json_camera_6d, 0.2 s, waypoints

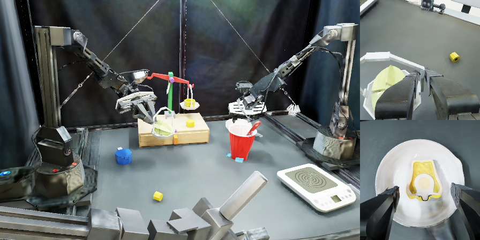R 268 4 1216, -7 46 89, 100 -3 9, 58. L -89 4 912, 64 60 -49, -72 24 -66, 3. Camera 525, 1 -92 -39
{"right": {"position": [0.268, 0.004, 1.216], "rotation": [-0.065, -0.890, 0.451, 0.996, -0.028, 0.088], "gripper": 0.058}, "left": {"position": [-0.089, 0.004, 0.912], "rotation": [0.276, -0.768, -0.578, -0.717, 0.236, -0.656], "gripper": 0.003}}

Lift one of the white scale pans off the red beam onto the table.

{"right": {"position": [0.268, 0.004, 1.216], "rotation": [-0.066, -0.890, 0.452, 0.996, -0.030, 0.087], "gripper": 0.058}, "left": {"position": [-0.073, 0.028, 0.889], "rotation": [0.234, -0.766, -0.599, -0.810, 0.187, -0.556], "gripper": 0.000}}
